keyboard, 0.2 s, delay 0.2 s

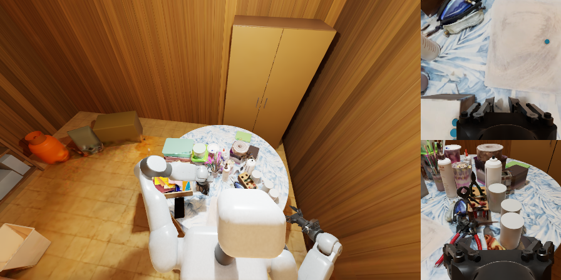R 519 1100 371, -29 59 75, 93 -2 38, 89. L 4 1156 495, 21 98 -2, -9 0 -100, 27. Camera 1308, 1 74 67, 100 -2 0

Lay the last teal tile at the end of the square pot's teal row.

L> d15 f12 s15
